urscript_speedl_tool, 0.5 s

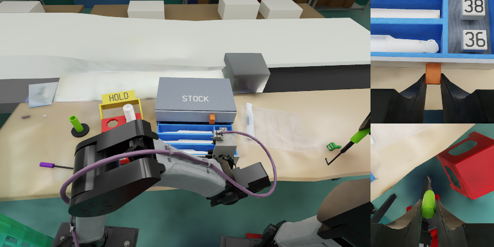R 408 316 262, 24 88 42, 86 1 -52, 17. L 109 584 305, -2 51 86, 100 1 2, 18. Camera 628, 2 77 64, 100 -2 0

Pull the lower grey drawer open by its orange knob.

speedl(in_tool([0.000, 0.000, 0.000, 0.00, 0.00, 0.00]), a=5) # right
rq_move(255) # right
speedl(in_tool([0.000, -0.001, -0.001, 0.01, -0.01, 0.00]), a=5) # left
rq_move(255) # left
